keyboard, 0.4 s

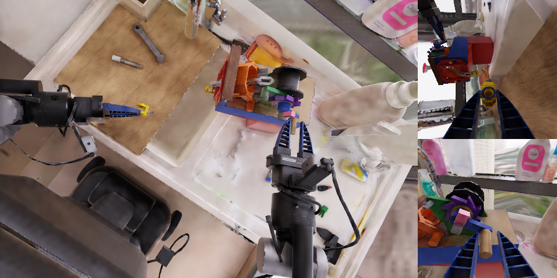R 284 510 76, 19 21 96, 98 2 -19, 29. L -104 657 128, 98 21 4, -21 98 -6, 24. Camera 743, 15 98 8, 99 -15 0

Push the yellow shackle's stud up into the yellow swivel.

R> a8 r21 s22 z2 L> x24
